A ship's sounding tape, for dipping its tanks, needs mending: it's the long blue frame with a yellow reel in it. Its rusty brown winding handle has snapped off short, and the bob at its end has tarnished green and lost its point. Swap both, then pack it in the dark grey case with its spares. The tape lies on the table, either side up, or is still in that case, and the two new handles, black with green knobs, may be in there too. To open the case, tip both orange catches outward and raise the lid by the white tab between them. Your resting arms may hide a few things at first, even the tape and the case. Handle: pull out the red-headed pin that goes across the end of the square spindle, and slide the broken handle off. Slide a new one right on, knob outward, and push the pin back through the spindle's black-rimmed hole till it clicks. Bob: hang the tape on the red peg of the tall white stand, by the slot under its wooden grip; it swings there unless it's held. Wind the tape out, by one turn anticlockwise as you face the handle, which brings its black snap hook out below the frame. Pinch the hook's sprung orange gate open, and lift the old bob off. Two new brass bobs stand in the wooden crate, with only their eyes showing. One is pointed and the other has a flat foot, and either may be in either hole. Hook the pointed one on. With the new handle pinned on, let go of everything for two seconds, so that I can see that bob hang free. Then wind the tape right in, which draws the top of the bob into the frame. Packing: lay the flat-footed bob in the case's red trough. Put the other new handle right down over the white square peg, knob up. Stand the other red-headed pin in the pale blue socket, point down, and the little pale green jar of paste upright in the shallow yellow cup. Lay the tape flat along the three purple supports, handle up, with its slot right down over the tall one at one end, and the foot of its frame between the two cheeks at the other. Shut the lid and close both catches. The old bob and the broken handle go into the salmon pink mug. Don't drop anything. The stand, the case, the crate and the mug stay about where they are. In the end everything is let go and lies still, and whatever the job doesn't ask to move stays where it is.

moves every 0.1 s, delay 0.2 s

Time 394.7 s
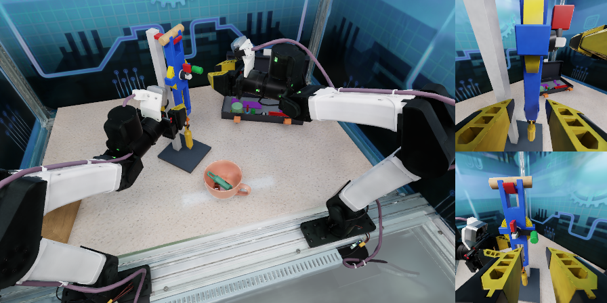C549 R495592400409501541541501591035 L470611394540502592592500460046

L506495505503503500500
L507497506502503500500
L507499506502503500500
L507498505502503500500
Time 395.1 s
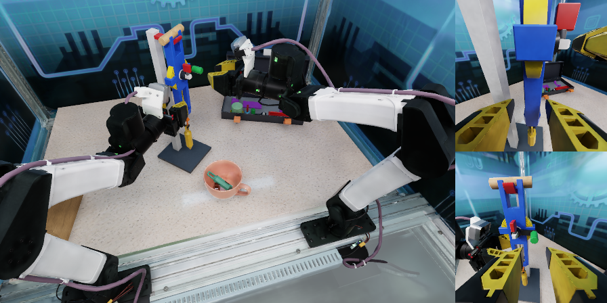C549 R495592400409501541541501591035 L471611396540501592592500460046

L506497502502503500500
L505496500503503500500
L504497499502503500500
L504497499502503500500
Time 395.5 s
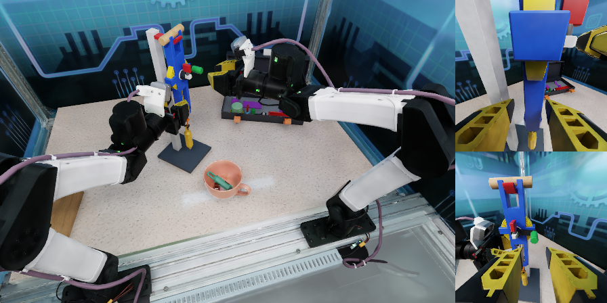C549 R495592400409501541541501591035 L471611398540502592592500460046

L504498499502503500500
L504498499502502500500
L504499499
L502499499
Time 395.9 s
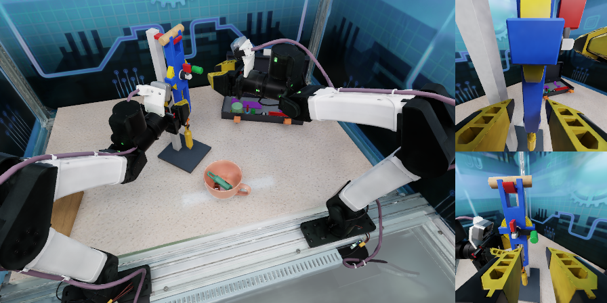C549 R494592400409501541541501591035 L472611397541501591591500459046

hold
hold
hold
hold
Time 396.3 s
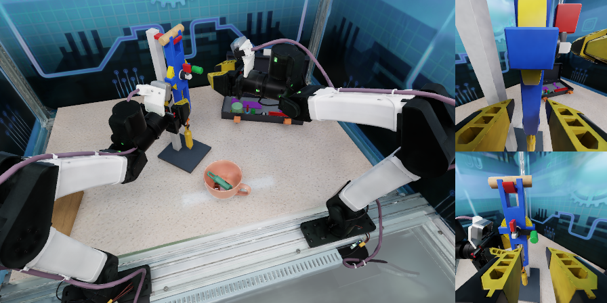C549 R494592400409501541541501591035 L472610397542499591591500458046

hold
L500502500
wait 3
L500502500500500500460
L500502500499500500460
L500502500500500500475
L499501500500500500479
L499501500500500500479
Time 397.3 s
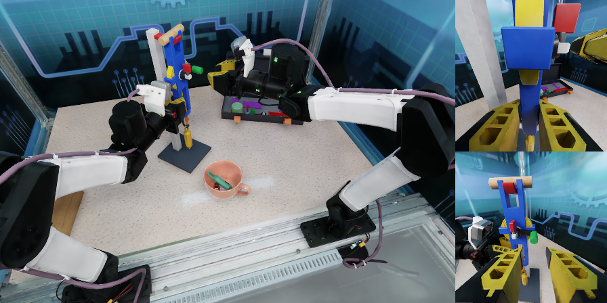C549 R494592400409500541541501591035 L472610397542499591591500458022

L499501500499500501479
hold
hold
hold
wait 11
